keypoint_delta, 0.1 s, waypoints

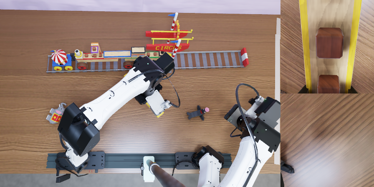R 401 746 122, 25 91 33, 78 1 -63, 70. L 39 753 209, 2 100 -3, -78 0 -62, 31. Camera 912, 2 96 28, 100 -2 0

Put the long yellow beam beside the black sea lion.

R500499500500499501500499501 L515502496520499527471499489
